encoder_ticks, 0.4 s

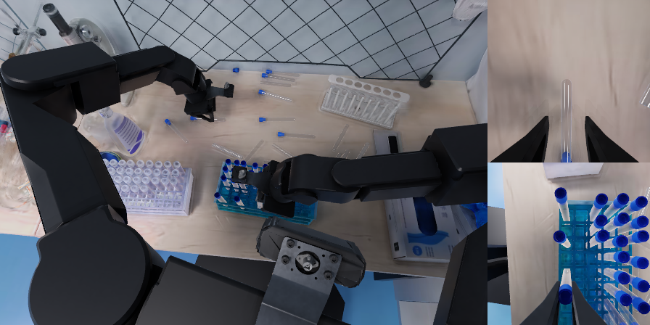R joints -83 14 101 -125 -77 -13 57, 345 83 131, -5 44 -90, 99 17 2, 11. L joints 83 -53 -107 75 63 -47 -38, 571 310 35, 7 -27 -96, -97 -25 0, 35. Torso joints 120. Base. Camera 160 35 722, 39 17 -91, 33 -94 -4
1107,2207,3199,628,1175,1902,2701,11,2988,1443,827,2902,2770,1509,1620,35,120,0,0,2048

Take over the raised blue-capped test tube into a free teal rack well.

1124,2207,3221,640,1198,1907,2689,0,2972,1453,827,2894,2758,1519,1633,36,120,0,0,2048
